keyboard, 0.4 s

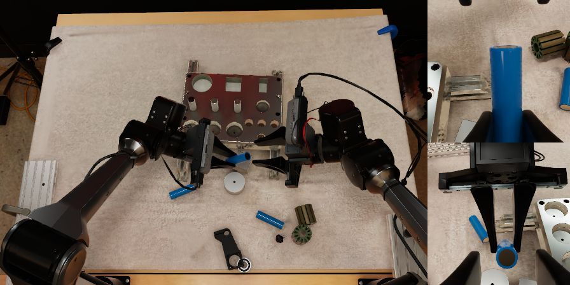R 47 805 290, -89 45 11, 13 0 99, 36. L -16 866 297, 83 54 -10, -11 -1 -99, 18. Camera 992, -5 93 36, 100 6 0

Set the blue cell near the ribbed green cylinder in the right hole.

R> a11 f12 w1 q1 x1 L> x18
